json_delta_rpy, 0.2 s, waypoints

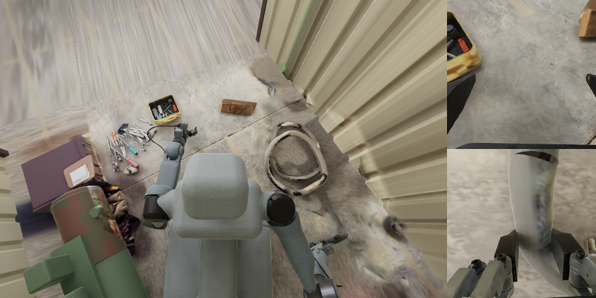R -199 -593 40, 10 -33 -94, -87 -48 7, 30. L 536 220 215, 79 -11 -60, -15 -99 -2, 101. Camera -47 -21 1514, 31 1 -95, 2 -100 0

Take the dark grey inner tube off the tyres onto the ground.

{"right": {"position": {"x": 1.5, "y": -4.8, "z": -2.8}, "rotation": {"roll": 2.4, "pitch": 1.8, "yaw": -0.1}, "grip": 0.00}}
